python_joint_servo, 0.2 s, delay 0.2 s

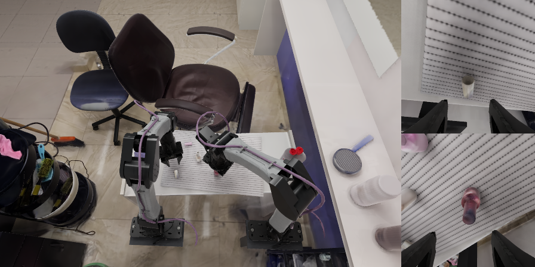R joints 45 99 71 -58 0 83, 234 -3 108, 6 5 -100, -63 -78 -7, 49. L joints -5 112 73 -71 7 -20, 261 182 62, -35 -10 -93, 27 -96 0, 38. Camera -82 35 974, 47 3 -88, 3 -100 -2
right.servo_j([0.778, 1.729, 1.247, -1.011, 0.009, 1.454])
right.gripper.move(0.049)
left.servo_j([-0.093, 1.947, 1.271, -1.237, 0.129, -0.353])
left.gripper.move(0.038)

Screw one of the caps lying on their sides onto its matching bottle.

right.servo_j([0.779, 1.662, 1.204, -0.908, 0.003, 1.216])
right.gripper.move(0.050)
left.servo_j([-0.098, 1.954, 1.251, -1.225, 0.138, -0.355])
